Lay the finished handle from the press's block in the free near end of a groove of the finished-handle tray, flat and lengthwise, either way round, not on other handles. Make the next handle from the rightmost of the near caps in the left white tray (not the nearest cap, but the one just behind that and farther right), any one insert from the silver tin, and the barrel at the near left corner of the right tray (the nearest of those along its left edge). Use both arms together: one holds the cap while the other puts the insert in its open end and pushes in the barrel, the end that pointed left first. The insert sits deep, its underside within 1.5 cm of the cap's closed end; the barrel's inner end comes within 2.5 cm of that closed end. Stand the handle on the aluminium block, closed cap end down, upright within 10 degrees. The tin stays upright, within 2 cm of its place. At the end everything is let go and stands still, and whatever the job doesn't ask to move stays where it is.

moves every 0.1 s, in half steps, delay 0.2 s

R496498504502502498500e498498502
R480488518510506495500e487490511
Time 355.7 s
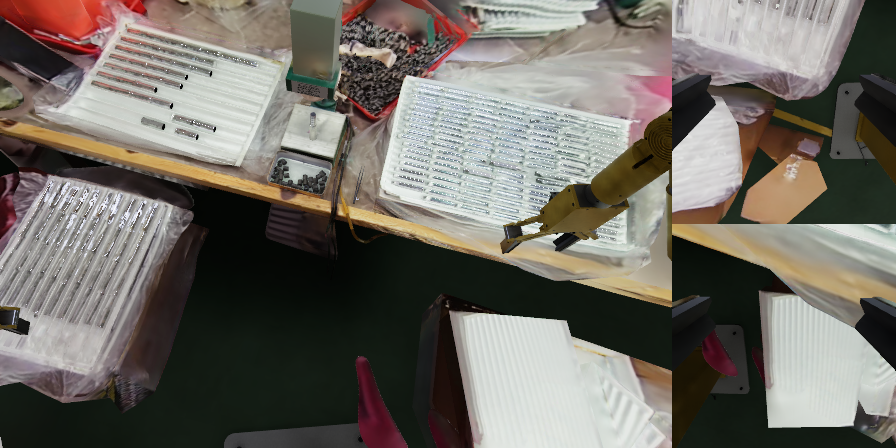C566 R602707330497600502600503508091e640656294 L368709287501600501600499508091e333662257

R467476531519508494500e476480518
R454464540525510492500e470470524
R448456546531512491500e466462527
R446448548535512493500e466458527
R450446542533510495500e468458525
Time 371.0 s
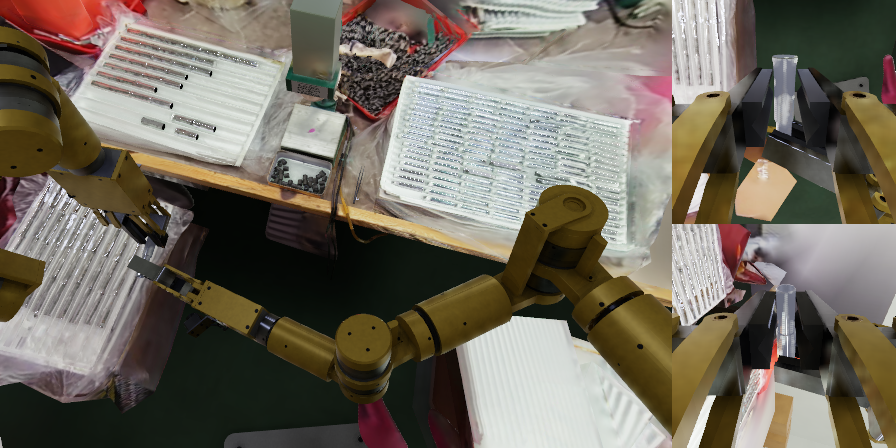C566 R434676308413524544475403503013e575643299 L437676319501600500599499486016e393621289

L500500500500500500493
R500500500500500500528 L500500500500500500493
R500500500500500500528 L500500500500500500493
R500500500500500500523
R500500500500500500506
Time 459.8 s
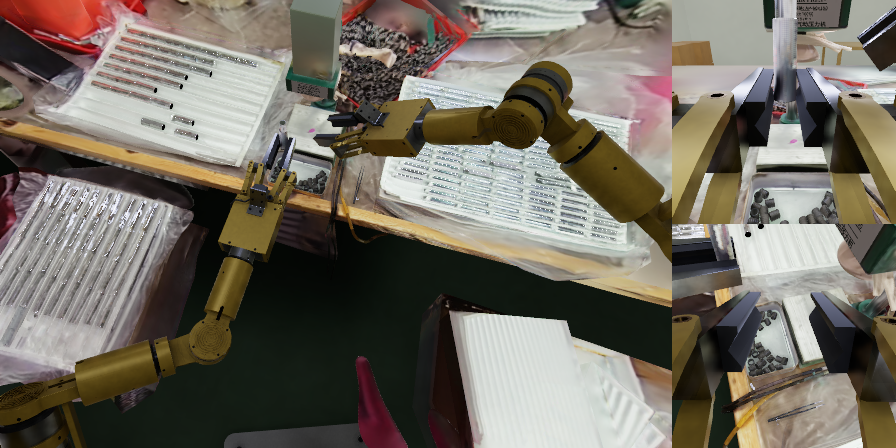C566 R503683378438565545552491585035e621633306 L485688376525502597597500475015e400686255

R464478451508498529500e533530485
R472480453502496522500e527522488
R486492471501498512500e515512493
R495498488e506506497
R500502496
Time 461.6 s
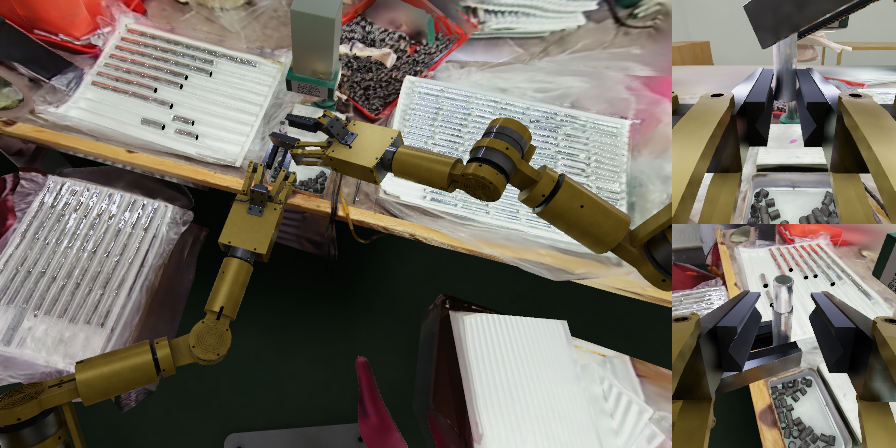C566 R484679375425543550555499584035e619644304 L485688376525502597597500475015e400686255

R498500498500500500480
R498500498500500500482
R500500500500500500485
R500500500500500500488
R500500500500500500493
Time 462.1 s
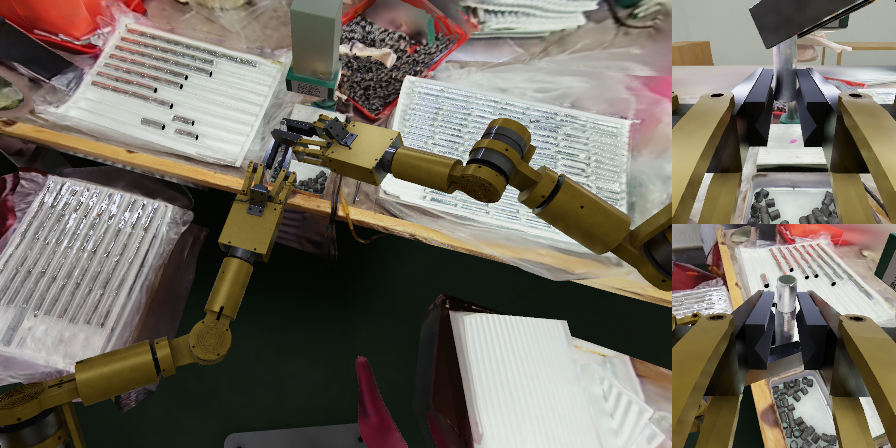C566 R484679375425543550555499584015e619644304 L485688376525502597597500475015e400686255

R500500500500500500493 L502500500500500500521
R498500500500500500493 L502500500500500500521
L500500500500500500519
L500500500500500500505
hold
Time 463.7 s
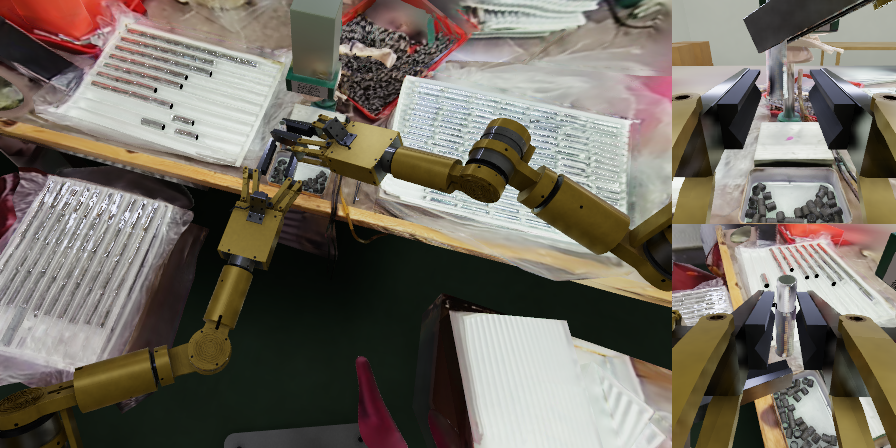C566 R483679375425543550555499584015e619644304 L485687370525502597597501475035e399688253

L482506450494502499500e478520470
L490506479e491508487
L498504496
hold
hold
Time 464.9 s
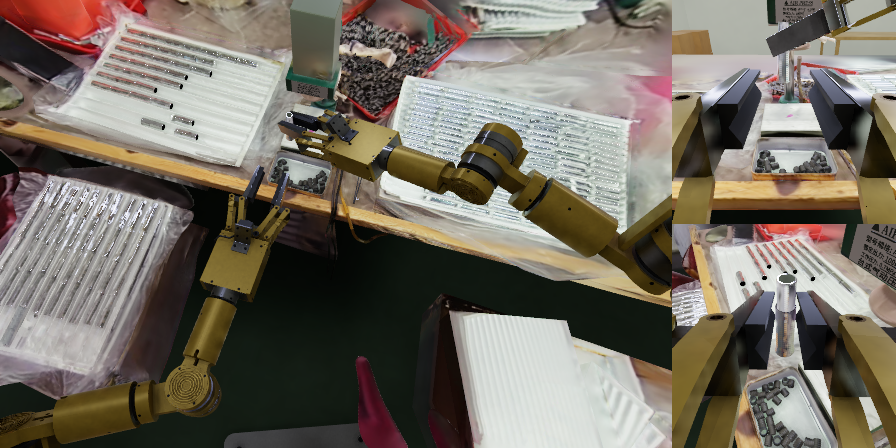C566 R487687385430542558564499577015e616648303 L481688357525507597597500475035e393693246

R528596551500518498490e467542483
R523582532498514498490e473534486
R513552513498508498490e483520491
R504522502e492508495
R500506498
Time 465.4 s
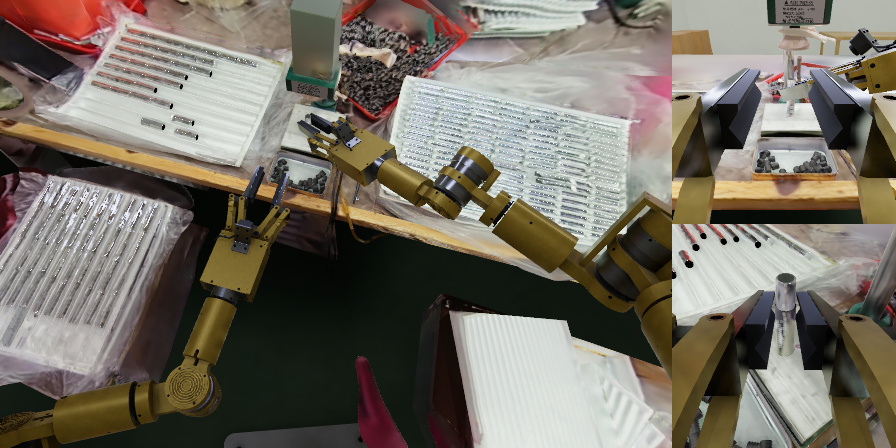C566 R495708400442542570576498565015e609657300 L481688357525507597597500475035e393693246

R500500500
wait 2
R500502500
R500504500
R500506500
R500506500
R500506500
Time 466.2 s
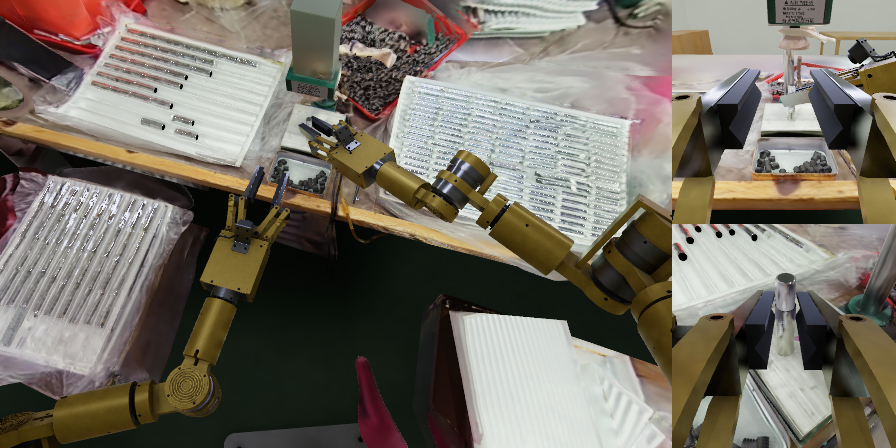C566 R495710400443543570576498564015e608658299 L481688357525507597597500475035e393693246

R498506500
R500506500
R500504500
R500504500
R500504500
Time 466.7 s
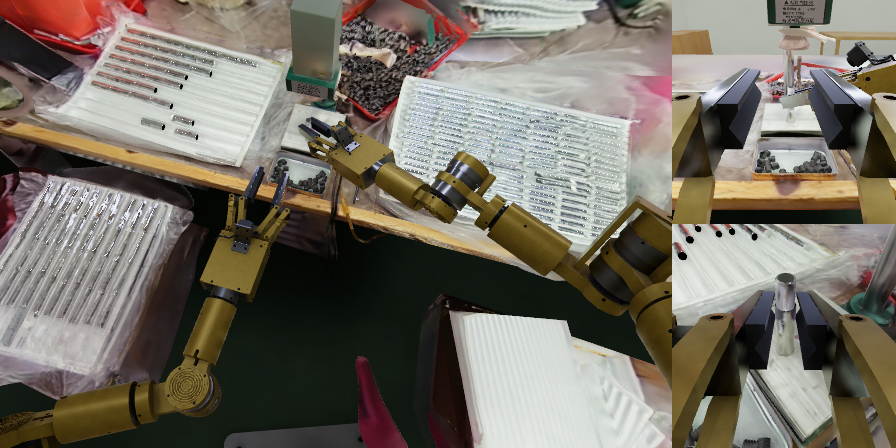C566 R495711400442542570577498564015e607659299 L481688357525507597597500475035e393693246

hold
hold
R502502498500500500522
R502502498500500500522
R500502500500500500517
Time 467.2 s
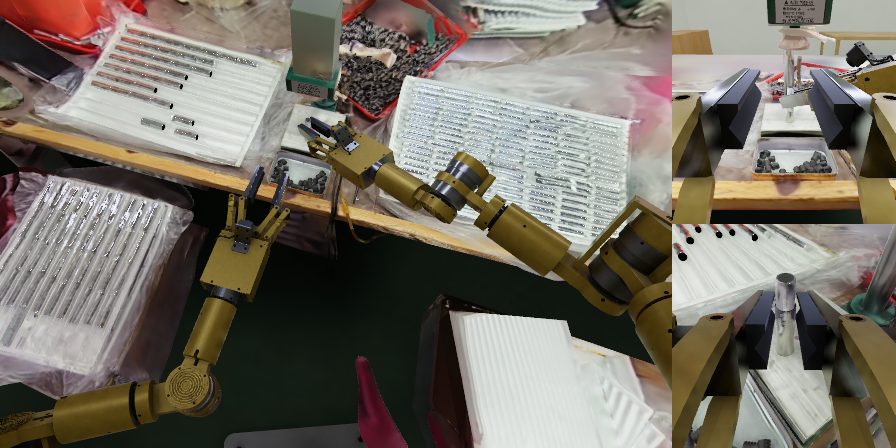C566 R494711400442542570576498564017e607659299 L481688357525507597597500475035e393693246

hold
hold
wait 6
R504496494e508500501
R514484481e526496500
R525470468e548492500
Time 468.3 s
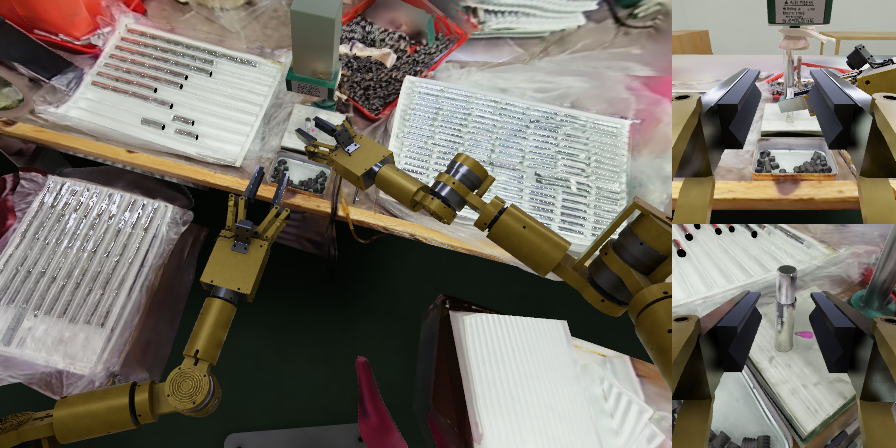C566 R494711400442542570576498564035e608659299 L481688357525507597597500475035e393693246

R538464459e562490499
R546462458e566488498
R543468462e559488495
R532480477e539492495
R515492491e516496497
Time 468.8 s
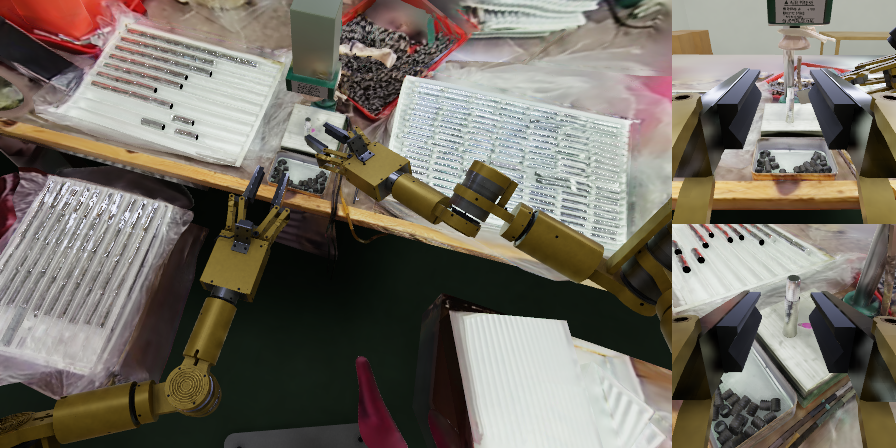C566 R501703390442542570576498565035e619657299 L481688357525507597597500475035e393693246

R504498498
hold
hold
hold
hold
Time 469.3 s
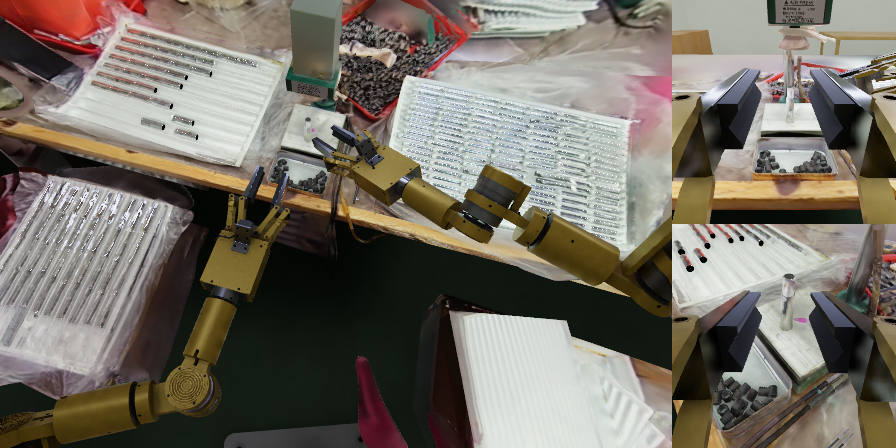C566 R504702388442542570576498565035e623656298 L481688357525507597597500475035e393693246

hold
hold
hold
hold
hold
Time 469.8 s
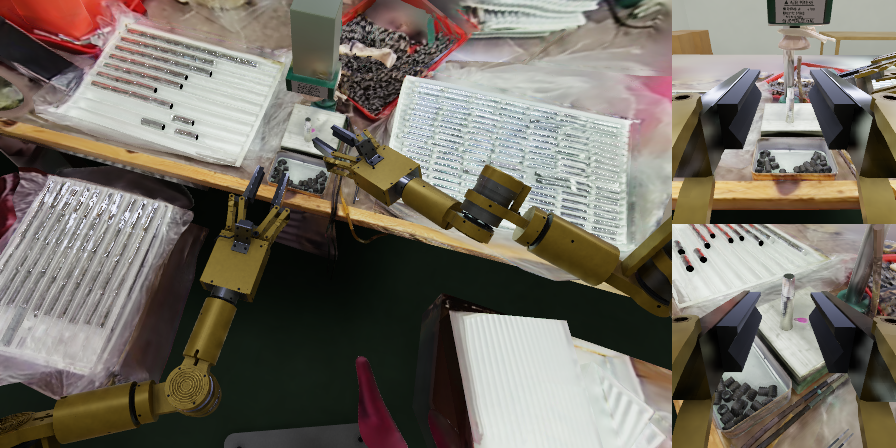C566 R504702388442542570576498565035e623656298 L481688357525507597597500475035e393693246

hold
hold
hold
hold
hold
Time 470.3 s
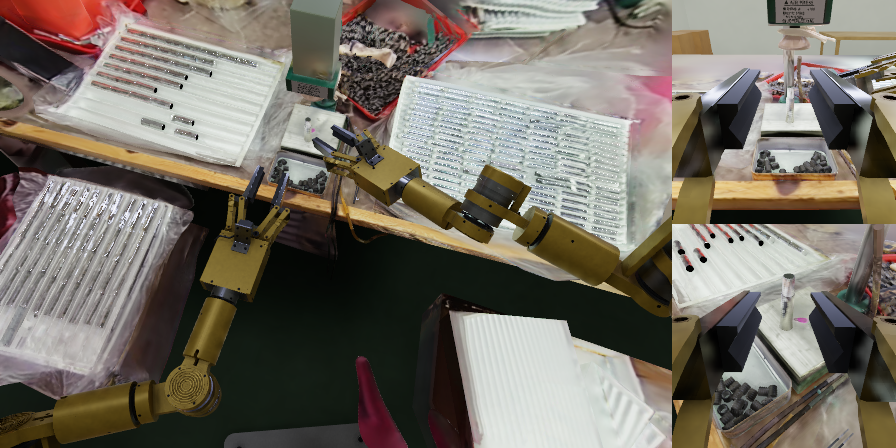C566 R504702388442542570576498565035e623656298 L481688357525507597597500475035e393693246

done
